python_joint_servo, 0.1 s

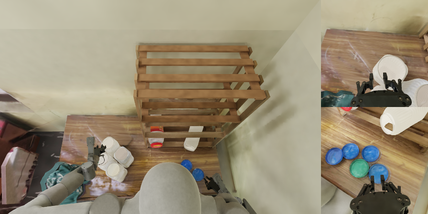R joints -63 36 9 -102 15 -11 23, 162 -293 170, 61 42 -67, 57 -82 0, 15. L joints -84 91 137 -111 -90 -11 25, 364 443 278, 73 11 -68, 15 -99 0, 24. Camera 43 40 1412, 49 -1 -87, -1 -100 1
right.servo_j([-1.101, 0.628, 0.150, -1.775, 0.266, -0.194, 0.401])
right.gripper.move(0.015)
left.servo_j([-1.466, 1.586, 2.392, -1.938, -1.573, -0.193, 0.436])
left.gripper.move(0.024)

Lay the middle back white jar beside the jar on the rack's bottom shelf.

left.servo_j([-1.673, 1.590, 2.585, -1.936, -1.569, -0.191, 0.438])
